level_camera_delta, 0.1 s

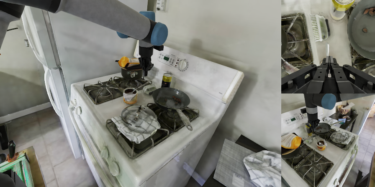R 50 320 721, 6 100 4, 49 0 -87, 1. Camera 492, 4 54 84, 100 -7 0

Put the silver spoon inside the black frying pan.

R499510501500500500527
